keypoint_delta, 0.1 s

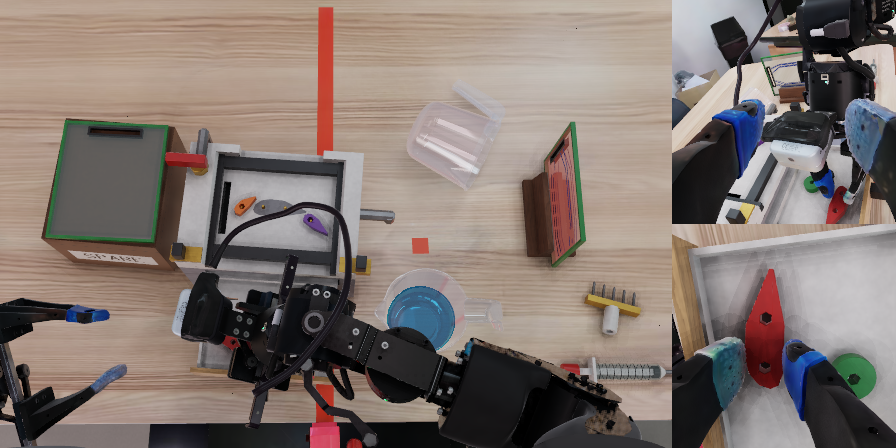R -94 812 116, -39 92 7, 21 1 98, 19. L -183 622 90, 96 -6 26, 27 29 -92, 41. Camera 896, 0 96 29, 100 0 0

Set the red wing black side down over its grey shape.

R502477501496498516491497492 L500500500499499504501501496
